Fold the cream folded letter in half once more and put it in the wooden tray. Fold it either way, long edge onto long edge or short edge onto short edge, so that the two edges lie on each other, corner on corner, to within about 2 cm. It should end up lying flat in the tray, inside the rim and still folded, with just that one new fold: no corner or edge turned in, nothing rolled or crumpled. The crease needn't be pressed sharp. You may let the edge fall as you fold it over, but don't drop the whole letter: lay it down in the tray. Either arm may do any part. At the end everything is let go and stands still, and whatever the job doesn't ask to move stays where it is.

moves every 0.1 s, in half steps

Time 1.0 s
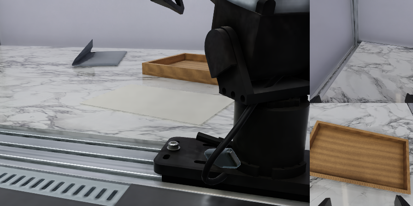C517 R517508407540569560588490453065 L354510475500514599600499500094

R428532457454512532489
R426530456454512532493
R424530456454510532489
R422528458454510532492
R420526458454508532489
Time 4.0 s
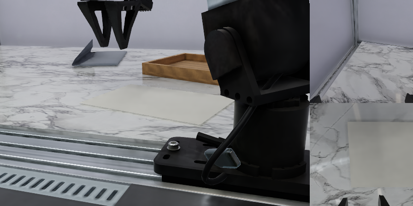C517 R482521394501600499585499448031 L354510475500514599600499500094

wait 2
R494528510
R485554515
R481572521
R485562515
R491556512
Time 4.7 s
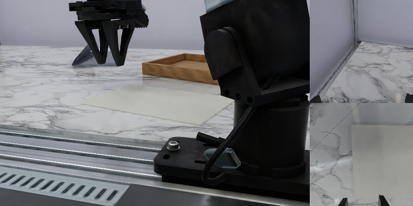C517 R480529395502600497585497448031 L354510475500514599600499500094

R494546510
R496548508
R496550504
R498544504
R498536502
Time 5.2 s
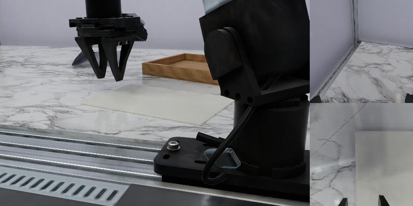C517 R479535396502600498585497448031 L354510475500514599600499500094

R500532502
R500532498
R502534496
R502534496
R502526496
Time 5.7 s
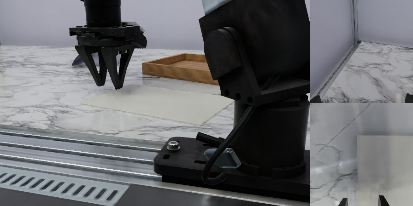C517 R479538397501600498585498448031 L354510475500514599600499500094

R502520498
R504516496
R504514494
R504514494
R504514494
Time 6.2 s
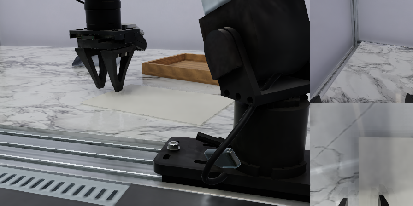C517 R479539397501600499585498448031 L354510475500514599600499500094

R504512494
R502508498
hold
hold
hold
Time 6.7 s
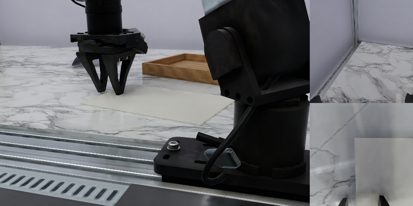C517 R479541396501600499585498448031 L354510475500514599600499500094

hold
hold
R502500498498502500470
R500500500498502500470
R500498500500502500485
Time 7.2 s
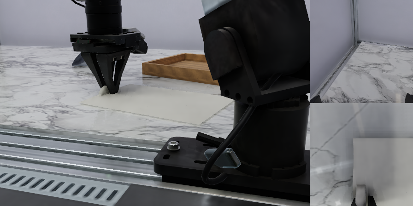C517 R479541396501600499585499448008 L354510475500514599600499500094

R500498500500500500493
R500498502500500500493
R500498502500500500493
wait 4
R481460513508500510493
R463422524513500519493
R457392530519500531493
R457370530524500537493
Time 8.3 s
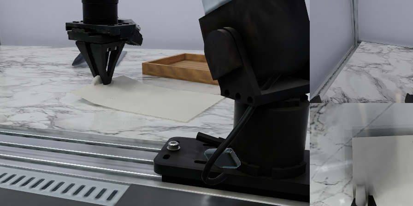C517 R475535400494600503585507448008 L354510475500514599600499500094

R469372517528500543493
R480384507530500545493
R494404504530500547493
R502422498528500547493
R504438498530498549493
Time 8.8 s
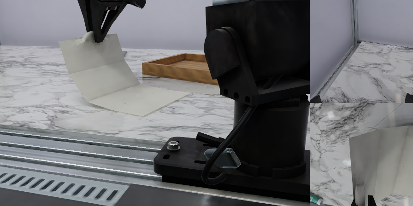C517 R474517399470594518578535448008 L354510475500514599600499500094

R504446500534496550493
R508454496538494552493
R510456498542492552493
R512458499543492554493
R512458499545492554493
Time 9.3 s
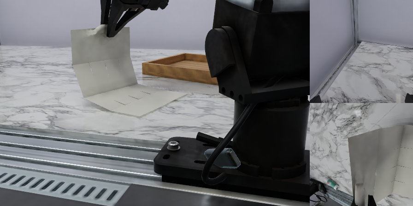C517 R480515395447579531563561452008 L354510475500514599600499500094

R516462495545490554493
R522466491548490552493
R531476485550490552493
R537486480552488553493
R539494474550486546493
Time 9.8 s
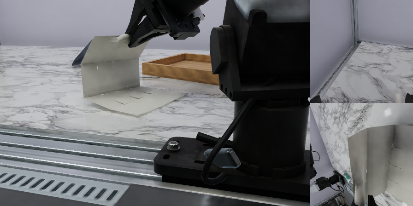C517 R490519389430555545540583460008 L354510475500514599600499500094

R541496474550484542493
R523482481547484530493
R523492479541482518493
R527504473534482510493
R538522466528484505493
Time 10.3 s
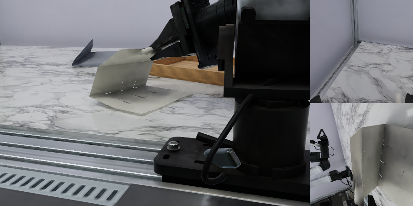C517 R499523386423538552526592472008 L354510475500514599600499500094

R528522467522486503493
R508514466518484501493
R491500474516484501514
R489494479514486503512
R491492486510490504510
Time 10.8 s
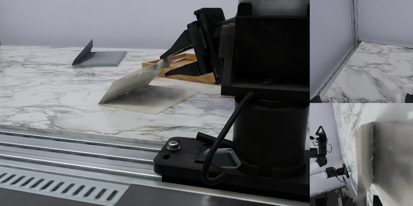C517 R503526383422536551528593477019 L354510475500514599600499500094

R492492490508492504500
R492492492508494504500
R494490494508494504500
R505492488508496504500
R515494483506498502500
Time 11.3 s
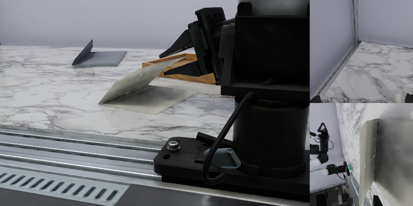C517 R503526382420533550527594481019 L354510475500514599600499500094

R527498475
R533496472
R535488476493494488500
R529482471485492475500
R515480471478490463505
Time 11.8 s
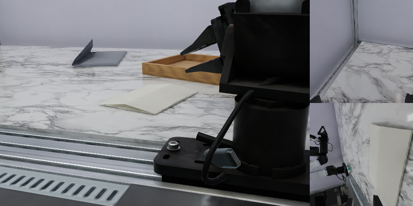C517 R511524380423537551531593480020 L354510475500514599600499500094

R512488469470492455505
R505498474462496450505
R503506480458498448500
R501510488456504448500
R504510494456510448500
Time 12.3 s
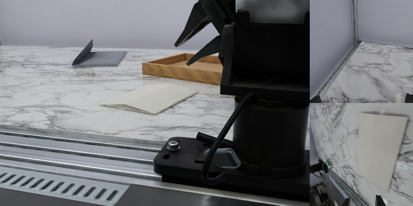C517 R509521376433563538556577471024 L354510475500514599600499500094

R508506500459514446500
R512504507461516444500
R516502509463516442500
R518502509465518440500
R520502507465518440500
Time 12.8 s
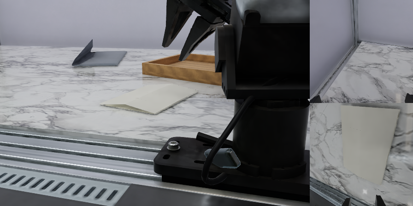C517 R505521377454586522576551460024 L354510475500514599600499500094

R520500507467518438500
R522496507471518439505
R522494507473518439505
R526494505480516451500
R526492505482516449500
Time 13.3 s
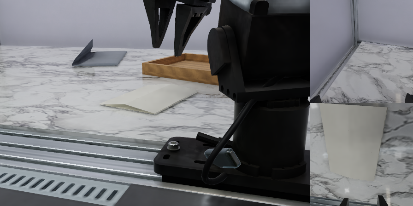C517 R503520379479598506585521453029 L354510475500514599600499500094

R526490505481514447500
R522488503486510455500
R524490503492510466500
R530492497499510476500
R526490499503508480500
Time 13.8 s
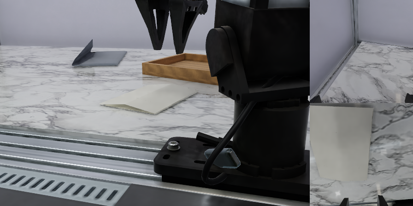C517 R503520378493600497586504450029 L354510475500514599600499500094

R520488505505506484500
R520488507505506484500
R516490507505504486500
R512492507504504490500
R508496502502502494500
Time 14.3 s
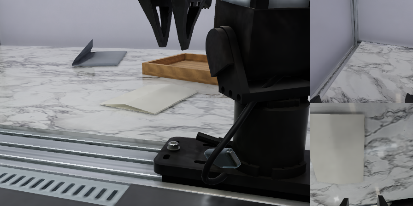C517 R506519379499600498585500447029 L354510475500514599600499500094

R506498502
hold
hold
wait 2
R502528506
R505558512
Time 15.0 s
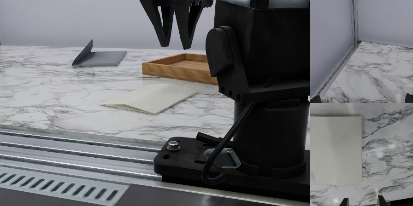C517 R506519379501600498585499447029 L354510475500514599600499500094

R506560510
R506576510
R505572512
R505572514
R506558510
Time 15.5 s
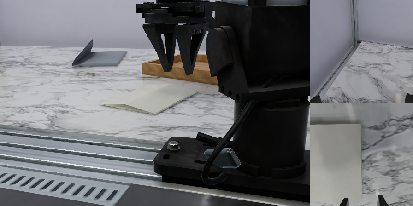C517 R507529380501600498584498447029 L354510475500514599600499500094

R502552508
R502546504
R502548498
R502546496
R502540494
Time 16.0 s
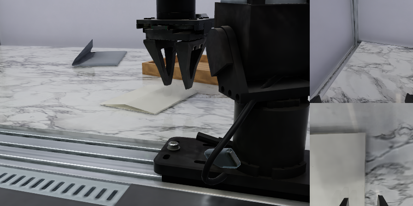C517 R507535382500600499585499447029 L354510475500514599600499500094

R502538494
R504538492
R504540492
R504536492
R504530492
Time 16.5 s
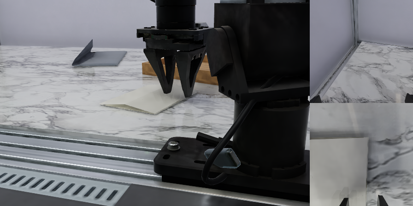C517 R507538382500600500585500447029 L354510475500514599600499500094

R504524492
R505522488
R505522488
R505522486
R505518488
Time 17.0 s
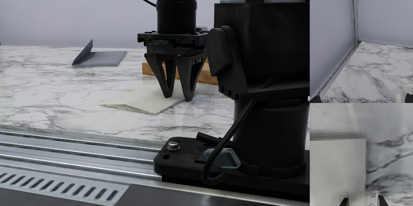C517 R507540382500600499585499447029 L354510475500514599600499500094

R502510494
hold
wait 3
R498486498
R498470498
R498434498
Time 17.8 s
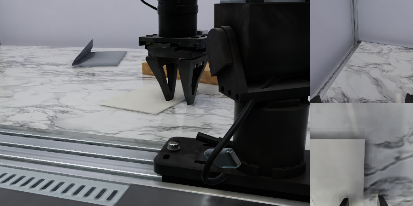C517 R508541381500600498585499448029 L354510475500514599600499500094

R496398500
R496368502
R496356498
R499398486
R503440476494500498500
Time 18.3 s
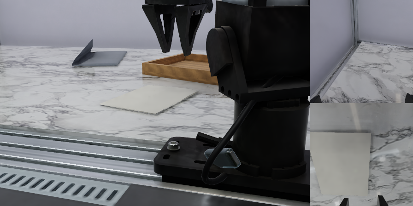C517 R507522384499600502585502448029 L354510475500514599600499500094

R503472474492500498500
R501480482
R498480490
R498480496
R498480498
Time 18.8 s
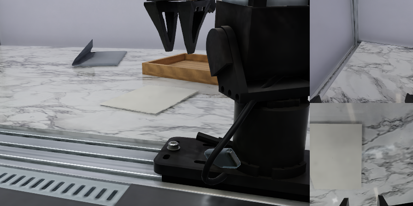C517 R508521381501600497585498448029 L354510475500514599600499500094

R498482502
R498488504
R498496502
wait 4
R500532502
R500562504
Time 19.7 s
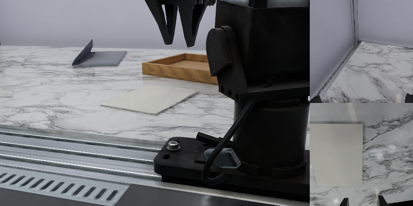C517 R508519381500600499585499447029 L354510475500514599600499500094

R500564502
R502576502
R500570508
R500572508
R502558506
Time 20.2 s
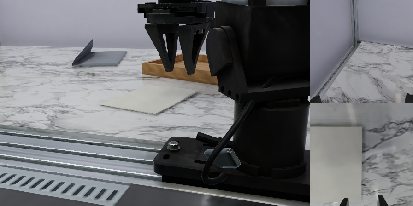C517 R508529381501600498585498447029 L354510475500514599600499500094

R502550506
R502546504
R502546500
R504546496
R504538496
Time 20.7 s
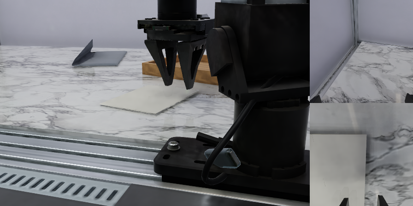C517 R507535382500600499585500447029 L354510475500514599600499500094

R504536496
R504536494
R504540492
R504536490
R504530492
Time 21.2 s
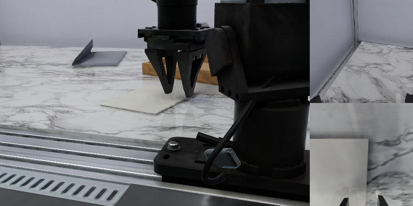C517 R507538382500600500585500447029 L354510475500514599600499500094

R504524492
R504522492
R504522490
R507522488
R507518488
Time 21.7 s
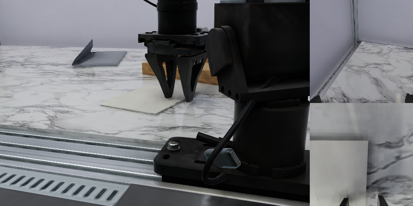C517 R508540382500600499585499447029 L354510475500514599600499500094

R504510494
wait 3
R500486500
R500470500
R500434498
R498398502
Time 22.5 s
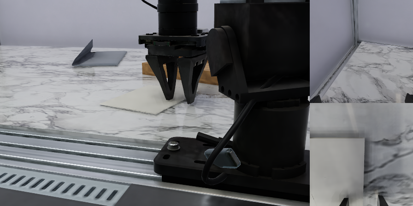C517 R508539381501600498585498447029 L354510475500514599600499500094

R496368502
R498356498
R503396484
R507438476492502498500
R507472474490502498500
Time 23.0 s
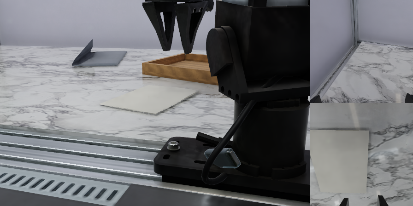C517 R507521383500600501585500447029 L354510475500514599600499500094

R505480482494502498500
R502480492
R500480498
R500480500
R498484502
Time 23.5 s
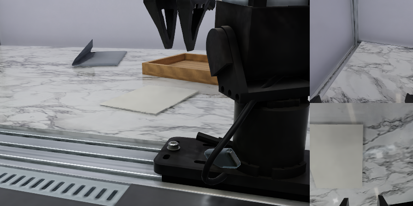C517 R507520382501600498585498447029 L354510475500514599600499500094

R500490500
R500494500
hold
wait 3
R500530504
R500560504
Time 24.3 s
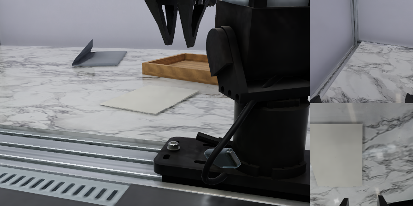C517 R508519381500600499585499447029 L354510475500514599600499500094

R500562502
R502576500
R500574506
R502578504
R502564502
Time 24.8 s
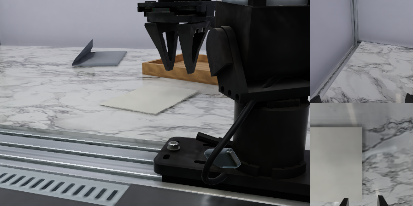C517 R508529381500600498585499447029 L354510475500514599600499500094

R502554504
R502548504
R502550500
R504550494
R504544494
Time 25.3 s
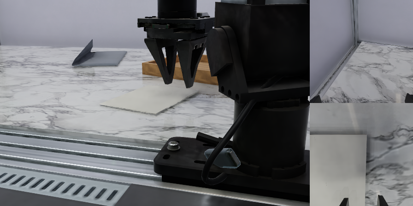C517 R507535382500600500585500447029 L354510475500514599600499500094

R504540494
R504540492
R504542490
R505540488
R504534490
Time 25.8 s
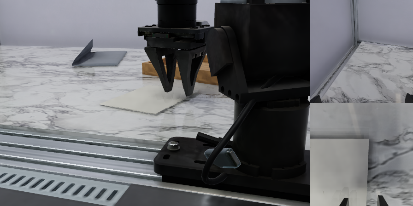C517 R507538383500600500585500447029 L354510475500514599600499500094

R504528490
R506526490
R507526488
R507526486494498498500
R507522488
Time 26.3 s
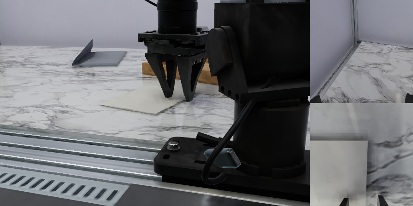C517 R508540382500600499585499447029 L354510475500514599600499500094

R504512494
hold
hold
hold
R500486500
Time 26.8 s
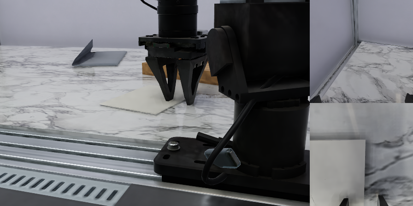C517 R508541381500600498585499447029 L354510475500514599600499500094

R500470500
R500434498
R500398502
R498366502
R500356498
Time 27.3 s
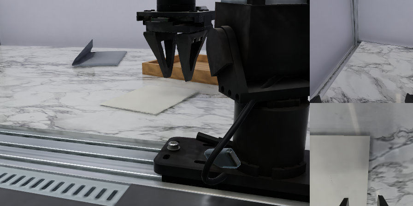C517 R507532383500600500585500447029 L354510475500514599600499500094

R503396484
R507440474492502498500
R507472472490502498500
R505478480
R502478490
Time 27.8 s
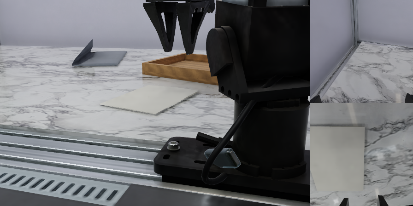C517 R507521382500600499585499447029 L354510475500514599600499500094

R500478494
R500480498
R498482502
R498490502
R500496502
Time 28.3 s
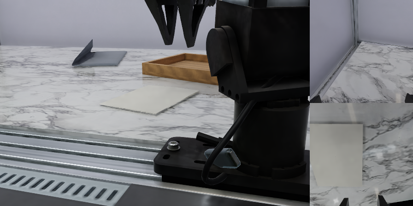C517 R508519381500600499585499447029 L354510475500514599600499500094

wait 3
R500532502
R500560504
R500564502
R500574502
R500572508
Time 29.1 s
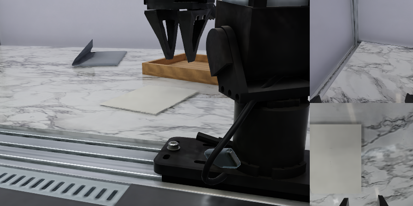C517 R508525381501600498585499447029 L354510475500514599600499500094

R500576506
R500562504
R500554504
R500546504
R500548500
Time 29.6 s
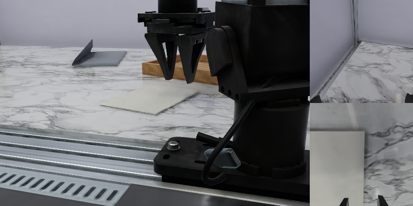C517 R508533382500600499585499447029 L354510475500514599600499500094

R500546498
R500540496
R502538496
R502538494
R502542492
